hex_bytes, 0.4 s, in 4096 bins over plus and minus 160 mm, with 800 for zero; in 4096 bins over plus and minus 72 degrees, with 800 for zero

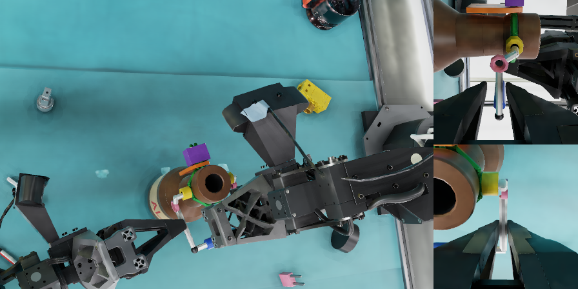R 260 555 62, 1 100 2, 93 -2 37, 4. L 171 564 41, 90 -1 44, -1 -100 0, 15. Camera 696, 36 90 23, 93 -37 0

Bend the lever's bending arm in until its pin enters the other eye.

800800800800800800FFF8017FB816800800800C4B
